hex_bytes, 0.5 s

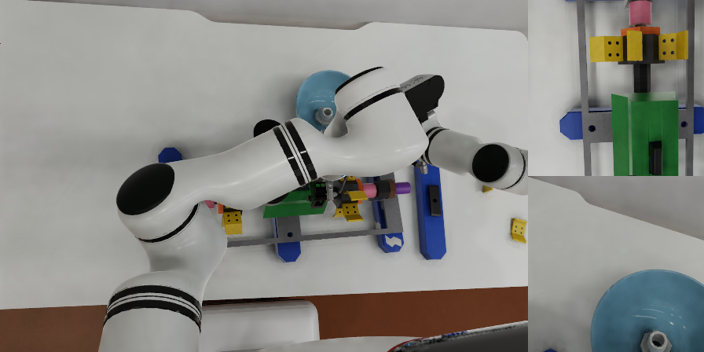R 304 781 303, -29 83 47, 85 0 53, 36. L 195 691 168, 10 99 5, -7 -4 100, 57. Camera 892, 16 96 23, 99 -17 0

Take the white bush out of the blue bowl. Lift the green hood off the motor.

8008008008008008005CE79E7CB8018577A579E000
